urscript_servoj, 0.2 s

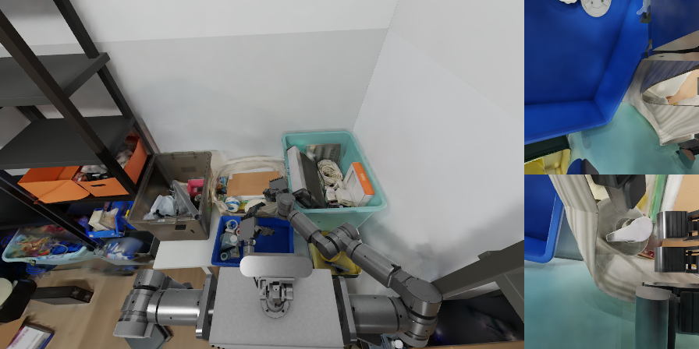R joints -29 121 73 -15 -72 29 62, 623 -26 171, -8 -9 -99, -93 38 4, 24, tips -60 -75 130, -64 -104 128, -40 -121 127, -6 -90 64. L joints -89 -99 -39 76 -69 57 -141, 440 40 187, 23 -76 -60, 91 39 -15, 124, tips -62 52 146, -101 201 122, -69 212 123, -11 105 32. Camera -111 8 1214, 66 5 -75, 3 -100 -3
servoj([-0.5144, 2.1127, 1.2771, -0.2595, -1.2634, 0.5120, 1.0755]) # right
rq_move(206) # right
set_thumb([-0.060, -0.075, 0.130]) # right
set_index([-0.064, -0.104, 0.128]) # right
set_middle([-0.040, -0.121, 0.127]) # right
set_ring([-0.006, -0.090, 0.064]) # right
servoj([-1.5513, -1.7317, -0.6829, 1.3248, -1.2104, 0.9943, -2.4569]) # left
rq_move(9) # left
set_thumb([-0.062, 0.052, 0.146]) # left
set_index([-0.101, 0.201, 0.122]) # left
set_middle([-0.069, 0.212, 0.123]) # left
set_ring([-0.011, 0.105, 0.032]) # left

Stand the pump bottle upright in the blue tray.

servoj([-0.5045, 2.1106, 1.2483, -0.2460, -1.2397, 0.5107, 1.0867]) # right
rq_move(201) # right
set_index([-0.063, -0.103, 0.127]) # right
set_middle([-0.039, -0.120, 0.126]) # right
rq_move(11) # left
set_middle([-0.070, 0.213, 0.122]) # left
